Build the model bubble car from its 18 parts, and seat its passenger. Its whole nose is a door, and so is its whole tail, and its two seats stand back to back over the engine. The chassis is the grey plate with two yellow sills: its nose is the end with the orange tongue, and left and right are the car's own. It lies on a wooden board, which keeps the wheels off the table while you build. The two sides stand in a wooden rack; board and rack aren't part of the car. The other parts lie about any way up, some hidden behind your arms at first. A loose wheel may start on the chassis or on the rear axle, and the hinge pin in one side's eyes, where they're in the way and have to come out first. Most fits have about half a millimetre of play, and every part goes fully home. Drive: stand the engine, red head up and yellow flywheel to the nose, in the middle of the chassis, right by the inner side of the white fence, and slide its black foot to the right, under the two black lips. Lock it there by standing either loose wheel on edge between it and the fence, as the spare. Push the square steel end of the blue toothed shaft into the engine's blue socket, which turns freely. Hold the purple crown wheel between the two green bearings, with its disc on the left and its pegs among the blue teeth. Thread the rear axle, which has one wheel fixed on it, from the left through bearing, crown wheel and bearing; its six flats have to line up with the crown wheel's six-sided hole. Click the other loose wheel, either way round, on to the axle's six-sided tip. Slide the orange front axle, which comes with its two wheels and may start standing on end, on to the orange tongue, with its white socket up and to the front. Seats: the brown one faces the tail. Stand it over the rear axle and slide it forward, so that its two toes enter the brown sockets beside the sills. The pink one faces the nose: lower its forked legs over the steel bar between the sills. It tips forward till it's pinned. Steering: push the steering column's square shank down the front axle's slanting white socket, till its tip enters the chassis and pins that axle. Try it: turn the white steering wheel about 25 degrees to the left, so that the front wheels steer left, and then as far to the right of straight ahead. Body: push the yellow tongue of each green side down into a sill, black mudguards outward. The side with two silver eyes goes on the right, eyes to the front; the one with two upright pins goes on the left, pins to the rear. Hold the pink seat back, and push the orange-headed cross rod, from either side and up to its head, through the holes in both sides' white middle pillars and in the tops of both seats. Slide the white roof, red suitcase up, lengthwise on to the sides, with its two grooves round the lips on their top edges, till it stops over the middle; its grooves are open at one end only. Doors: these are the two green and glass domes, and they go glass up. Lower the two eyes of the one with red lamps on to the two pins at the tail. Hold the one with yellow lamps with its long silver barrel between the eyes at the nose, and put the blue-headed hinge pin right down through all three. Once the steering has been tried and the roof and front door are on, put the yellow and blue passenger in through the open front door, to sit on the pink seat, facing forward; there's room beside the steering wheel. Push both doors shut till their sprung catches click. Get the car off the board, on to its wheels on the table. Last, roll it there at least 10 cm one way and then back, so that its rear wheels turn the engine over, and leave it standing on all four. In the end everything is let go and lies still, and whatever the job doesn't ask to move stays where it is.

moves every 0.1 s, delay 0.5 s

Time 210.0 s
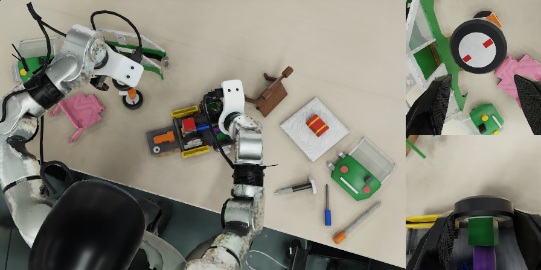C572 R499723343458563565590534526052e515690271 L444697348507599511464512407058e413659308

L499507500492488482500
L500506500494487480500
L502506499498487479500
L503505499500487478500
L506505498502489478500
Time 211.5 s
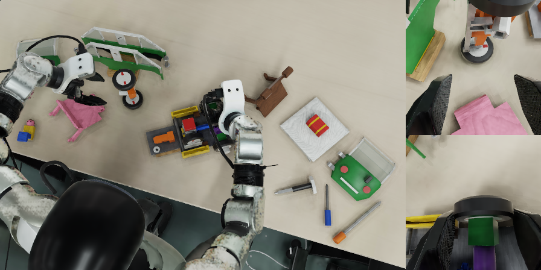C572 R499723343458563565590534526052e515690271 L438712345570571507519490402058e398667298

L502497504510493488500
L502495505509494489500
L502491506507496492500
L502491506505498495500
L501492505503499497500
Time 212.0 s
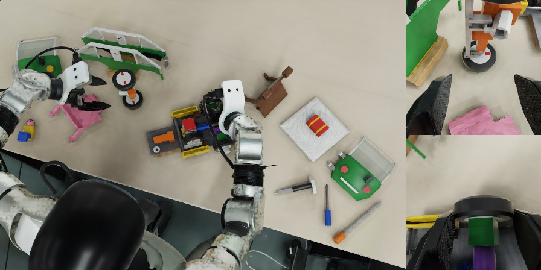C572 R499723343458563565590534526052e515690271 L439716344578560518526494404058e394669294

L501494504502499498500
L501494504502499498500
L501494504502499498500
L500495503
L500497502
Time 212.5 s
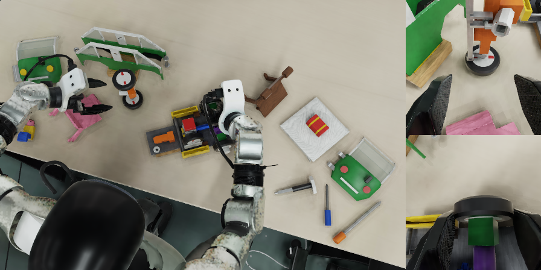C572 R499723343458563565590534526052e515690271 L439716344582551526531498405058e393671292

L499498501
hold
hold
hold
hold
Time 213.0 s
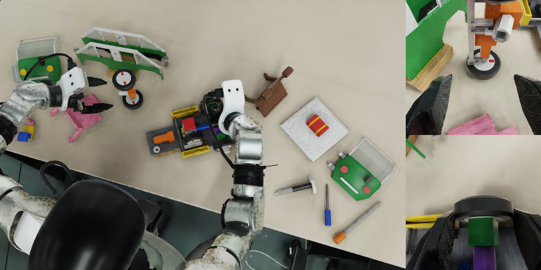C572 R499723343458563565590534526052e515690271 L440715345583550526531499405058e393671292

L510504504500500501492
L518507506501500501492
L516508505
L512511502
L512510503
L509509502
L507508502
L507508502
